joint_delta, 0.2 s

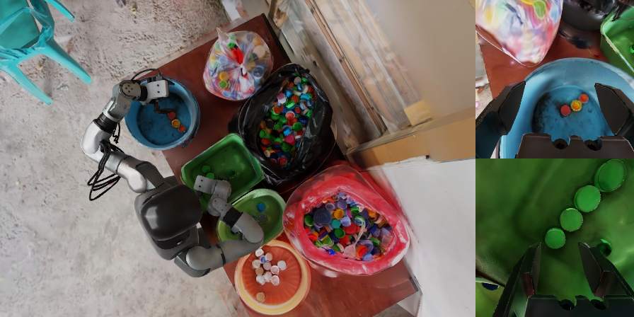R joints -82 -22 85 -30 -9 69 73, 156 9 49, -7 5 -100, 74 67 -2, 42. L joints 43 62 72 -15 -43 43 -65, 169 344 184, 65 -31 -69, -42 -91 1, 81. Camera 214 -11 1454, 4 6 -100, 88 -48 0

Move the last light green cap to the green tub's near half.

R550430370529577287521510 L500500500500500500500501
